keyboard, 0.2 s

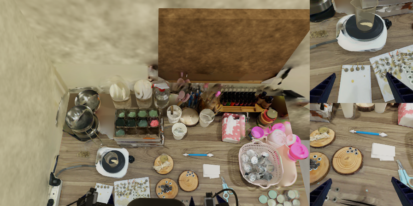R 204 1229 165, -9 60 79, 99 -4 14, 103. L -247 1235 180, 13 61 78, 98 1 -17, 90. Camera 1336, -1 89 45, 100 1 0

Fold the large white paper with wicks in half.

L> d8 f11 k8 l1 x43
